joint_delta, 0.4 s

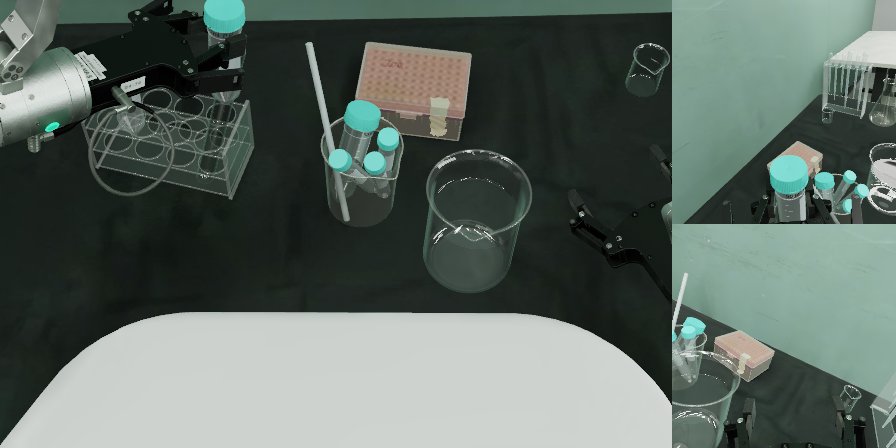R joints -9 49 -18 -104 24 -5 -6, 505 -233 148, 93 35 -9, 36 -87 33, 71. L joints -45 42 47 -82 -45 11 -29, 594 108 233, 61 -76 -23, -79 -62 -2, 27. Camera -16 1 839, 57 1 -82, 1 -100 0

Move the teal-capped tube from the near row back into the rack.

L489485497647508399420490
